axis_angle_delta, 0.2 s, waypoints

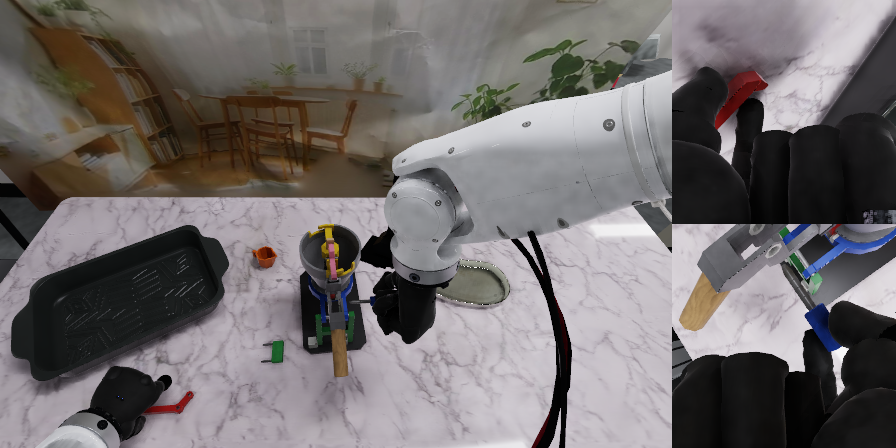R 403 -91 194, 63 32 -70, 70 13 70, 11, tips -11 -137 183, 2 -158 188, -24 -135 99, -2 -129 88, 10 -129 84. L 291 326 8, -1 0 -100, 100 8 -1, 18, tips -11 143 195, 1 161 184, -23 135 90, -9 132 79, 7 126 76. Camera 96 -11 705, 68 0 -73, 0 -100 1

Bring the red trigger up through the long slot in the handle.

right position: 0.0 0.0 0.0; gripper: 0.0; thumb: 0.0 0.0 0.0; index: 0.0 0.0 0.0; ring: 0.0 0.0 0.0
left position: -0.1 -0.1 -0.2; rotation: -0.50 0.59 -0.63 0.2; gripper: 1.6
